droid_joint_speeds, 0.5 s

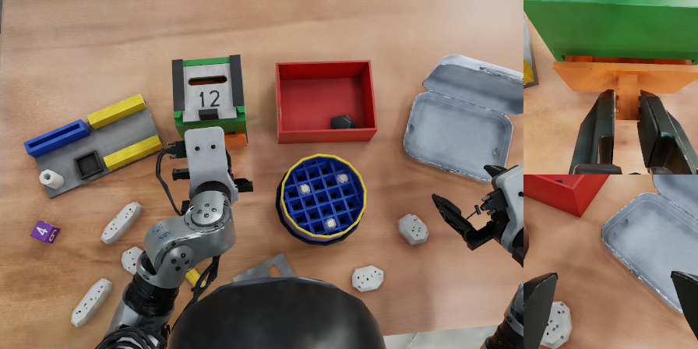R joints -7 -21 -42 -30 -15 51 82, 239 -270 92, 72 34 -60, 42 -91 -2, 82. L joints -28 16 -19 -23 -61 54 63, 317 77 42, 77 1 -64, 4 -100 3, 15. Camera 113 16 689, 25 -1 -97, -4 -100 0

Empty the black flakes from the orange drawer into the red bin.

[0.00, 0.00, 0.00, 0.00, 0.00, 0.00, 0.00, 0.00, -0.05, 0.02, 0.01, 0.06, -0.01, 0.00, -0.05, 1.00]
